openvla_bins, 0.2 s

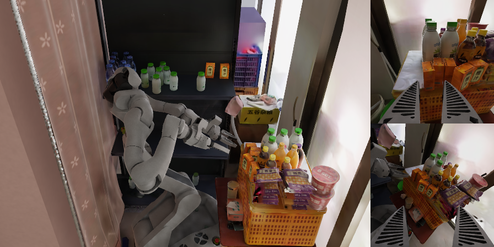R 167 129 1653, 67 36 65, 66 12 -74, 119. L 305 115 2017, 87 47 14, -16 55 -82, 58. Camera 1661, 0 -83 -56

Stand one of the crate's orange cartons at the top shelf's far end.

128 128 128 128 128 128 252 128 128 128 128 128 128 125
